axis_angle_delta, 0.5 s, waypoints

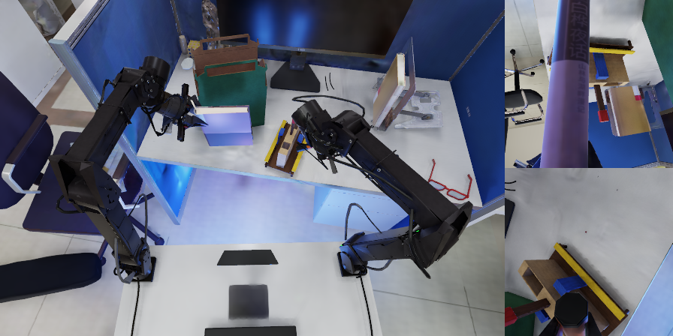R 284 -224 225, 55 -31 -78, -83 -24 -50, 16. L 357 109 230, 11 -71 -69, 98 -3 19, 19. Camera -164 0 858, 50 -2 -86, -3 -100 1

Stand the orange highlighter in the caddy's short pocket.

right position: 4.0 6.7 1.5; rotation: -0.76 -0.04 0.65 45.9; gripper: 0.0
left position: 0.0 0.0 0.0; rotation: 0.04 0.04 -1.00 0.1; gripper: 0.0
